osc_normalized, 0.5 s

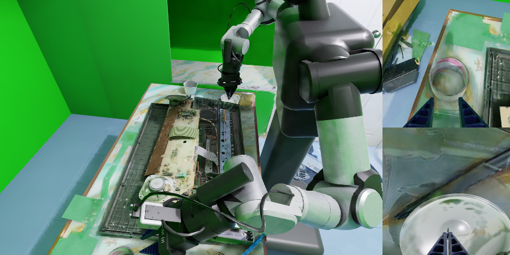R 204 -282 23, 0 0 -100, -94 -35 0, 4. L 390 543 168, 76 21 -62, 26 -97 0, 27. Camera 253 709 702, 11 -73 -68, -99 -16 0

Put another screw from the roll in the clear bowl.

[-0.002, 0.000, 0.006, 0.000, 0.000, 0.000, 0.67, 0.000, 0.000, 0.000, 0.000, 0.000, 0.000, 0.46]
